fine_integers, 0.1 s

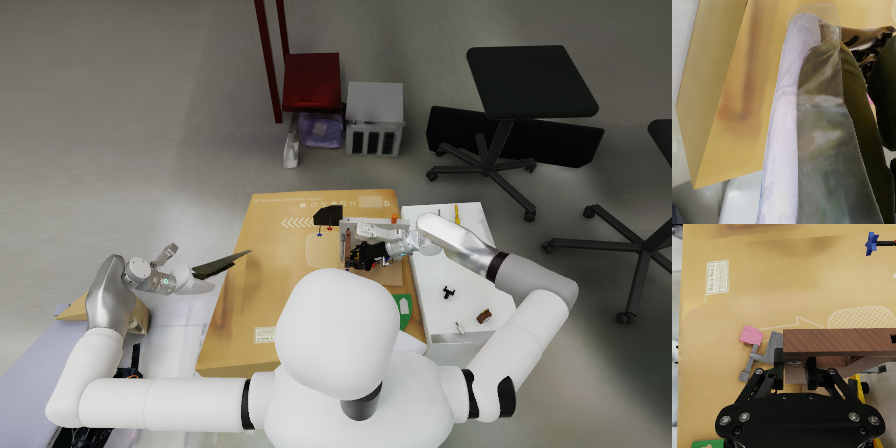R 442 -21 177, 8 80 -59, 100 -10 0, 18. L 384 417 113, 19 -48 -86, 19 -84 51, 70. Camera -160 33 1250, 56 -1 -83, -4 -100 -1
44164,-2087,17706,-17558,-15900,-8871,1804,38371,41741,11306,25917,3258,1837,7040

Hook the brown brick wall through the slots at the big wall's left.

44270,-2135,17619,-17570,-15911,-8864,0,38376,41760,11297,25911,3275,1837,7040
